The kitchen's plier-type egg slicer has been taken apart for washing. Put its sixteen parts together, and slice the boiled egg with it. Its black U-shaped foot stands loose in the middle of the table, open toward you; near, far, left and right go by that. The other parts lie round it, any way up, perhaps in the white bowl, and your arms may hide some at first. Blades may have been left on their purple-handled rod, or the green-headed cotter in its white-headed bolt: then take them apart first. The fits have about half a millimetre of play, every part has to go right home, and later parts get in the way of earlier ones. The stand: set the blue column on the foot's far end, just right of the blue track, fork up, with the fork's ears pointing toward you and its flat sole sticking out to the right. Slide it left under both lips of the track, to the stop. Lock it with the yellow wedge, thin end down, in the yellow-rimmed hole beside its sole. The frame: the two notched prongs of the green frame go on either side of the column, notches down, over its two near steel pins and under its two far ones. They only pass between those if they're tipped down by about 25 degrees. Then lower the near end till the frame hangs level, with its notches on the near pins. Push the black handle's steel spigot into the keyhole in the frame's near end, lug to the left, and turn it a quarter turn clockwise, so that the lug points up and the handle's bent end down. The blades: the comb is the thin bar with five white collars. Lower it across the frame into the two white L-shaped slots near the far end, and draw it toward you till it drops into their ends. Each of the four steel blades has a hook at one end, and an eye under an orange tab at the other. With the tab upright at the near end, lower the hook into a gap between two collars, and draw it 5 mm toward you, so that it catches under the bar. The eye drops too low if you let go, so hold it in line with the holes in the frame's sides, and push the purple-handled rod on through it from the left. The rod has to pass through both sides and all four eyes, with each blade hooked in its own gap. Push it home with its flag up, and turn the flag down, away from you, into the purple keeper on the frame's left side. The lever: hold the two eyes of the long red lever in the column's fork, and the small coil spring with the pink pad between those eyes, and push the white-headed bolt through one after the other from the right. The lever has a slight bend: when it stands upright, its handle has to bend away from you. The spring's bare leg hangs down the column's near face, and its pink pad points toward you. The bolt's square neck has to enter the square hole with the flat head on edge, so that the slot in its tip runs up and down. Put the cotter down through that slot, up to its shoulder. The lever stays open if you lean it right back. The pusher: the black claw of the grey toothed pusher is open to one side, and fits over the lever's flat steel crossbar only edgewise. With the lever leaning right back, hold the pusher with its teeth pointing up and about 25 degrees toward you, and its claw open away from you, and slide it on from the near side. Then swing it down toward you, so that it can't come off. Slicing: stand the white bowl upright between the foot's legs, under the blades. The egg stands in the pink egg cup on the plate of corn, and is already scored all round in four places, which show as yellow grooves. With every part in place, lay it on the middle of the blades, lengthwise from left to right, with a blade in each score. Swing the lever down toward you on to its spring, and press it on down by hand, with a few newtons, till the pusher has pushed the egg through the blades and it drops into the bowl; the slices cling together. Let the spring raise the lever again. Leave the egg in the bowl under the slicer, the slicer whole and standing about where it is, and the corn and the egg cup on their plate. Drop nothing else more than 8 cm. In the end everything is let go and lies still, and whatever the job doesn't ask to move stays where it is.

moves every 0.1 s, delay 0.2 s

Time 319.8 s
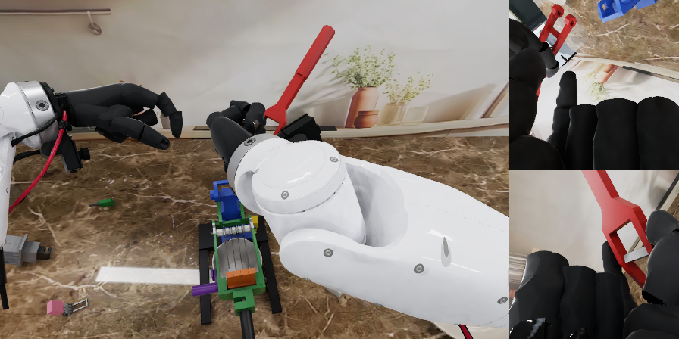C546 R503568342549552570579508439037e584562265 L468568335592522469524530592022e424588247

R472485489507491493490 L480505506492494492500
R472486489508491493490e491485512 L481507505492495491500
R469486488509490493490e491483513 L479508506491494489500
R473488489508491494490 L481510505492494491500
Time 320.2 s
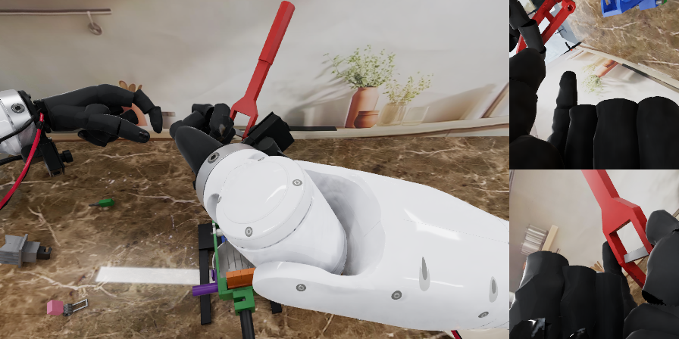C546 R492563338544539581587505450037e581559269 L460568337596506474522536591022e422588245

R475501490508492495490 L491506503496497495500
R474514490508492494490 L498503501
R474521489506492494490
R478523491506493495490
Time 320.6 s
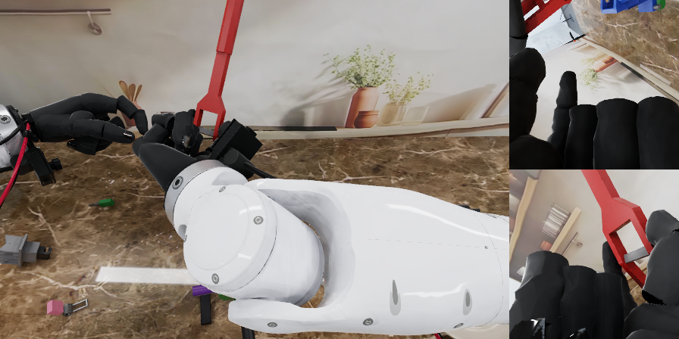C546 R481562334536526590593503462037e577555272 L455570339598495479521541589022e422589244

R481527493506494496490
R483530494505494496490
R488522495502496497490 Le495499499
R491518496502497498490 Le495499499
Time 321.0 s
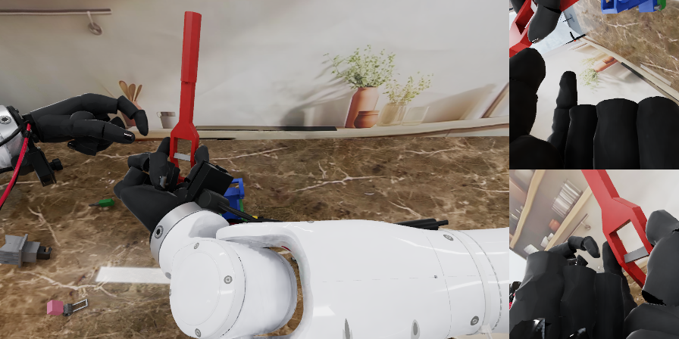C546 R472571330528515595596500472037e573556274 L455570339598495479521541589022e422589244

R491515497503497499490 L500502500
R493518497501498498490
R494513497501498498490
R495510497
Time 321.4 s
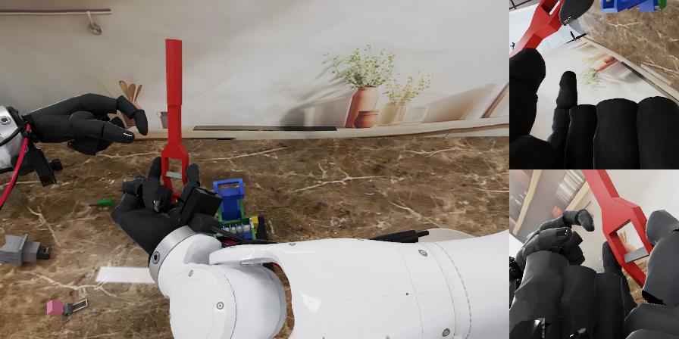C546 R468579329524511596597497476037e570558274 L455570339598494480521541589022e421589244

R496508498501499500490
R497507499501499500490
R497506499502499499490
R497506499
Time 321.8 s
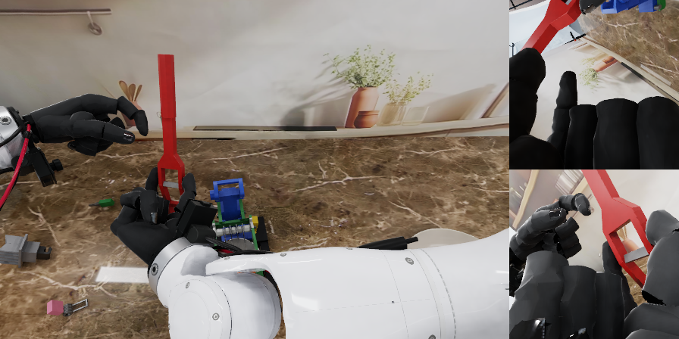C546 R466583328522510597598496478037e568559273 L455570339598494480521541589022e421589244

R497506498
R498503499
hold
hold
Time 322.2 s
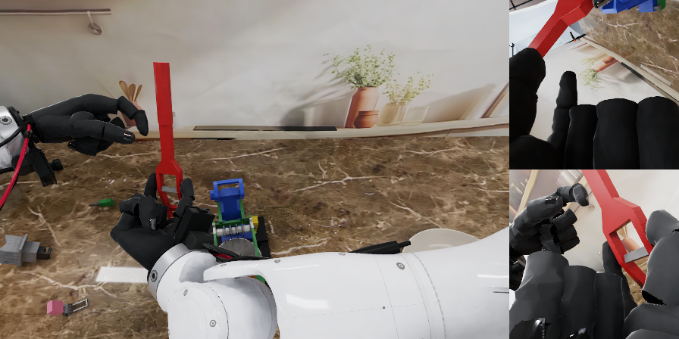C546 R465586328521508597598495479037e567560273 L455570339598494480521541589022e421589244

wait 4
L510505496
L518509493499500500500
L516508494
L513505495
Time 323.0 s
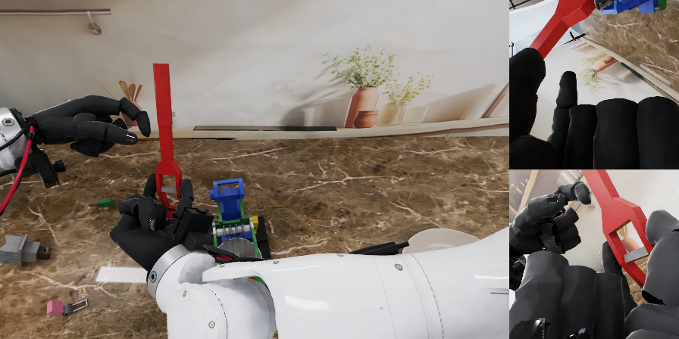C546 R464586328521508597598495479037e566560273 L457571338598494480521542589023e421589243

L513505495500499501500
L513505494
L507503496
L506502497
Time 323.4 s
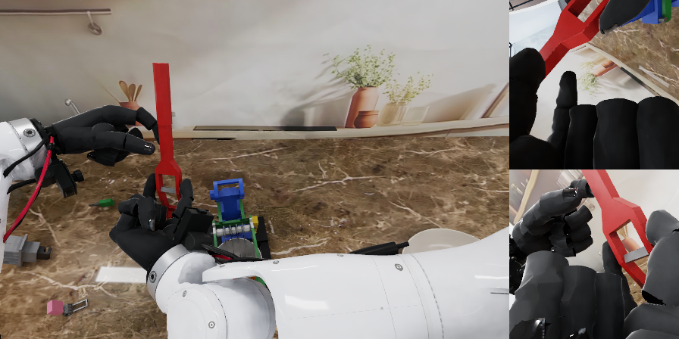C546 R464586328521508597598495479037e566560273 L462574336598495480520543588023e424591240

L507503497
L508503496
L506502497
L505498499500500500490
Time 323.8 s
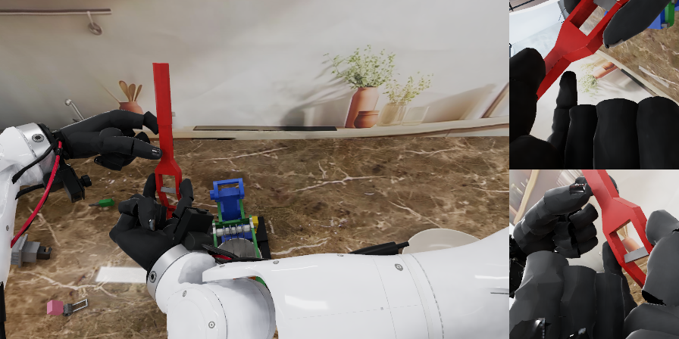C546 R464586328521508597598495479037e566560273 L465575335598495480520543588023e425592238

L504495501500500500490
L503495501500500500482
L502497501500500500487
L502499500500500500494
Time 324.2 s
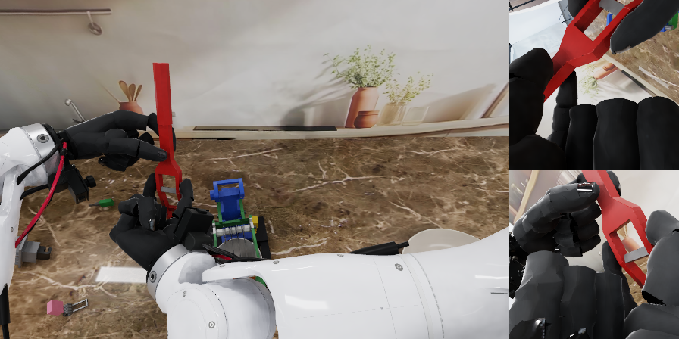C546 R464586328521508597598495479037e566560273 L466574335598495480520543588013e426593238

L501499500501500500494
L501499500501500500494
hold
hold
